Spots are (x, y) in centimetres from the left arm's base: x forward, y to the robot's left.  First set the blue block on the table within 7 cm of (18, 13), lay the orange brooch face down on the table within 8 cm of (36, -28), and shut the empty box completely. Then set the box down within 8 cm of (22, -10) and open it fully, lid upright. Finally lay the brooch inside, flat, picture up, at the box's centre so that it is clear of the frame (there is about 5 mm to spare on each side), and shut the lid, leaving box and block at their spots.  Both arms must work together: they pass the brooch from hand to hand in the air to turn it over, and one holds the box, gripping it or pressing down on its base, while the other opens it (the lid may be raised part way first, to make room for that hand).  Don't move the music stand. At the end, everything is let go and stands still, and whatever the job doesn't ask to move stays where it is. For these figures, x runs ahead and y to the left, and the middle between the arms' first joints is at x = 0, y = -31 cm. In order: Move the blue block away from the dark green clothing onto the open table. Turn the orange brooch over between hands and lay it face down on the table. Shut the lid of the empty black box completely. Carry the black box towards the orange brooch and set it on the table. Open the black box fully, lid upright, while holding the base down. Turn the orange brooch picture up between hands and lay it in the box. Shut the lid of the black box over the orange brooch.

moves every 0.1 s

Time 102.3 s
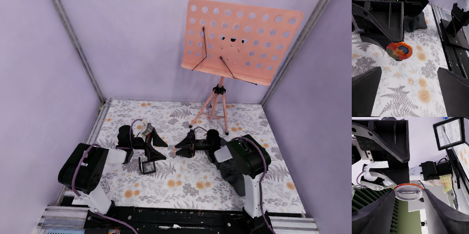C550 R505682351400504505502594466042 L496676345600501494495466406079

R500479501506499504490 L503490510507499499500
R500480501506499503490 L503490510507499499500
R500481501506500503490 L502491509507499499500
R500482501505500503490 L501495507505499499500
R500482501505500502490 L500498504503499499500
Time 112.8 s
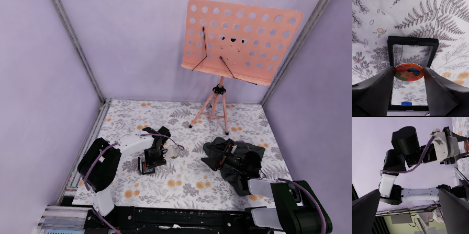C550 R539667340417501556485596476084 L471708341499600500523500403042

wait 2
L501503501501505499490
L502506503502509499490
L502509502502509499490
L501512500501508499490
L498515497500506500490
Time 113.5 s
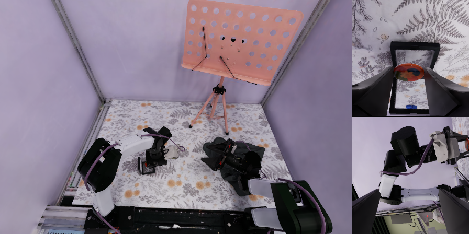C550 R539667340417501556485596476084 L473709343501600502518501402042

L496515495499505501490
L495514493498503502490
L494513491497501502490
L493512492497501502490
L493511492498501502490
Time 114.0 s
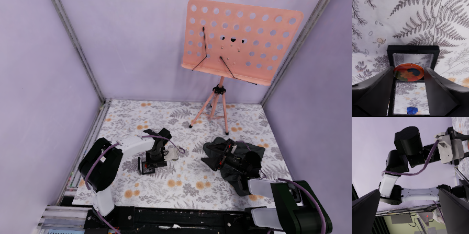C550 R539667340417501556485596476084 L473711342501600501516501401042

L494509493
L494509494
L495508495
L495508495
L495506495
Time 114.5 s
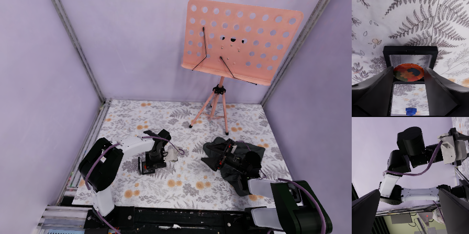C550 R539667340417501556485596476084 L472712341500600500516500401042

L497504497
L499502500
hold
hold
hold
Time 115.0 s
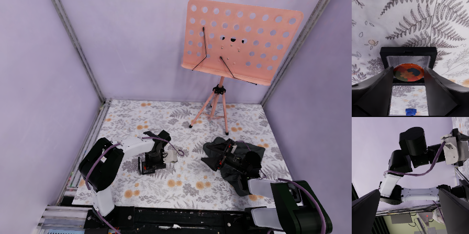C550 R539667340417501556485596476084 L471713340500600499515499401042

hold
hold
L499499500500500500533
L499499500500500500533
L499499500500500500532
hold
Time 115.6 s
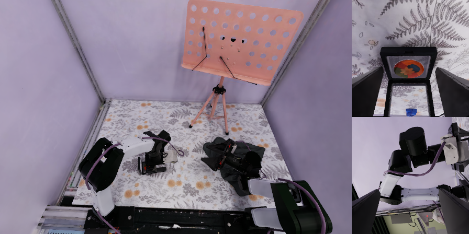C550 R539667340417501556485596476084 L471713340500600499515499401074

hold
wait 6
L495488494497500502500
L492476489495500504500
L490455490495503503500
L492435497498504501500
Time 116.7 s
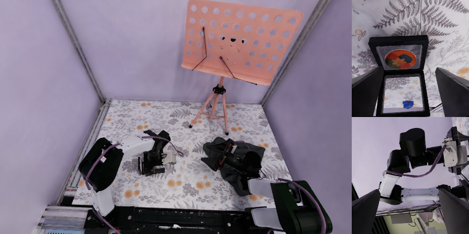C550 R539667340417501556485596476084 L469711337495600494515495401074

L482433505504505497487
L470440506507504495487
L459470503506501496487
L458495502505500498500
L471519496501498500500
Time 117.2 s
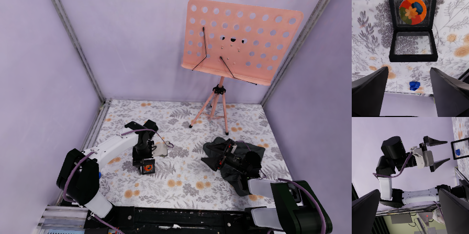C550 R539667340417501556485596476084 L460694340501600501513501401059

L484529497500496500500
L500519501502494499500
L509510503502493499500
L523503507502493499500
L534502509501494500500
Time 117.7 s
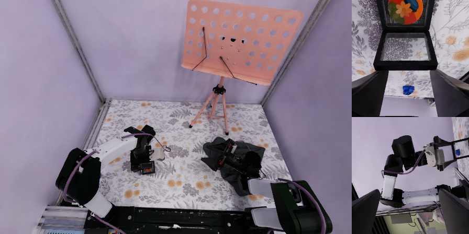C550 R539667340417501556485596476084 L457701337498600497517498401059

L543503514502497499500
L546501518504497498500
L541505518505497497500
L539508518505497497500
L535514516504498497500
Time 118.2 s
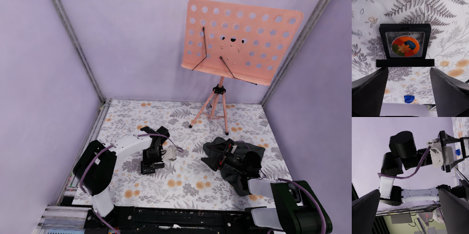C550 R539667340417501556485596476084 L470705339498600497516498401059

L532517516504498497500
L526517514504499497500
L522516512504499497500
L517512511504499497500
L514510508503499497500
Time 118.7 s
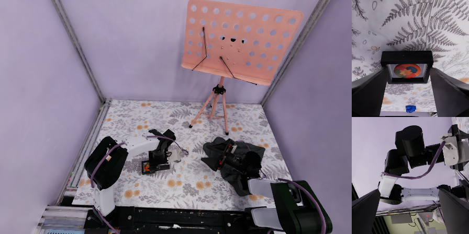C550 R539667340417501556485596476084 L476711340498600498515498401059

L511507506
L509506505501500498500
L509506505
L509506505
L510506505
L510506505
L508504503500499499500
L506501500
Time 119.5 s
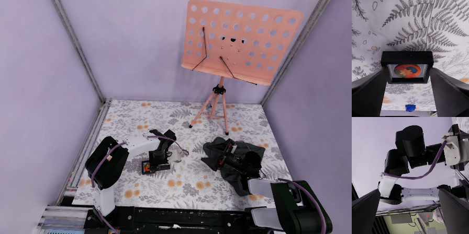C550 R539667340417501556485596476084 L476711340496600498515499401058

L505494499499500499500
L504488498498501499500
L500476497498501499508
L497465496498502499508
L491455495498502499519
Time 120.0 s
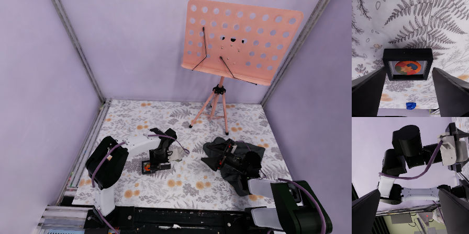C550 R539667340417501556485596476084 L476709341496600498515498401065

L487446494499501499514
L489448498501500497516
L492453502503498495507
L493467501503498496505
L493478498501498498500
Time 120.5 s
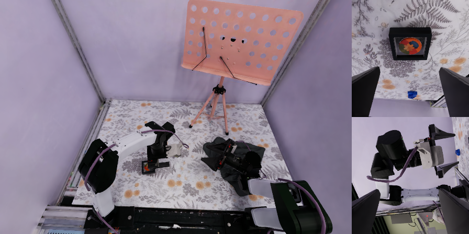C550 R539667340417501556485596476084 L475698341498600499514499401084

L495482497
L496483497
L496483498
L497483499501499498500
L497484500502499497500
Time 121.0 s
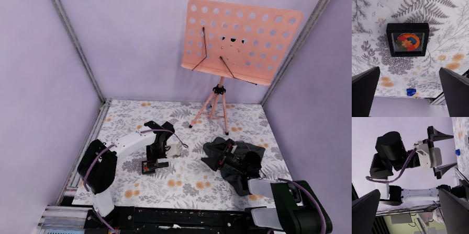C550 R539667340417501556485596476084 L474696341498600498514499401084

L498488501502499497500
L499494500
hold
L501504500
L501504500
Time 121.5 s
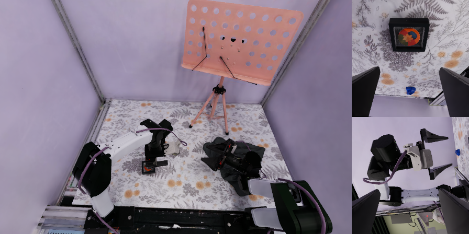C550 R539667340417501556485596476084 L474693341500600500515500401084

L501504501
L501504501
L501504501
L501503501
L501503501
L501503501
L501503501
L501502501
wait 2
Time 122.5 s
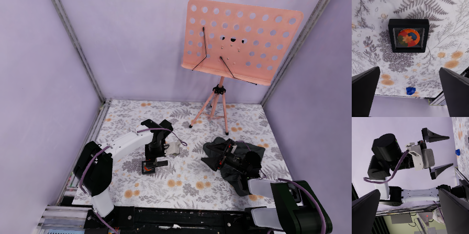C550 R539667340417501556485596476084 L474693341500600499515499401084

hold
hold
hold
hold
hold
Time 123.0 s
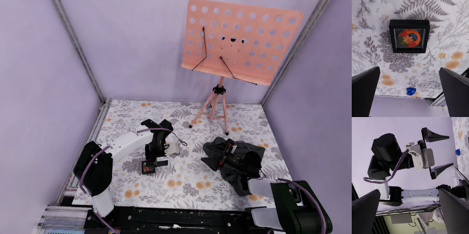C550 R539667340417501556485596476084 L474694341500600499515499401084

hold
hold
hold
hold
hold
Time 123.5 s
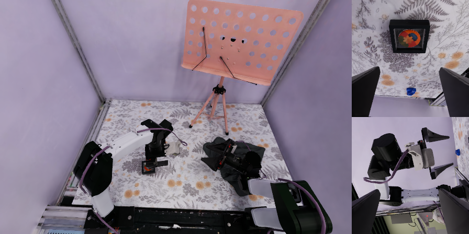C550 R539667340417501556485596476084 L474694341500600499515499401084

hold
hold
hold
hold
hold
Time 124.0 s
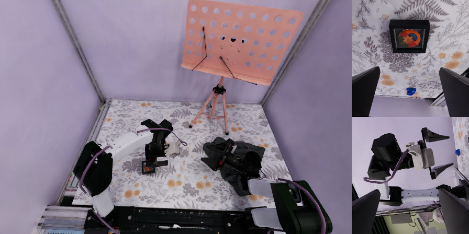C550 R539667340417501556485596476084 L474694341500600499515499401084

done
